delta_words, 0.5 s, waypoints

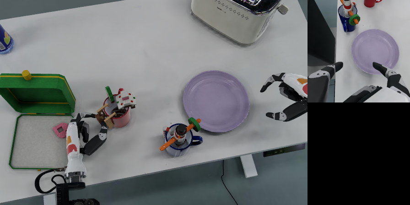R 281 765 309, -67 74 -5, -13 -4 99, 55, tips -7 93 205, -9 170 212, -16 119 145, -37 124 145, -55 128 144. L -149 867 292, 75 7 65, -65 -1 76, 23, tips -16 123 184, -11 174 184, 1 134 131, 21 141 129, 39 150 128. Camera 948, 0 93 37, 100 0 0

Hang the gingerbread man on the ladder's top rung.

R right 0 tipaway 0 open 5t500501500i500500500m500500500 L right 0 tipaway 0 open 16t500496501i500503501
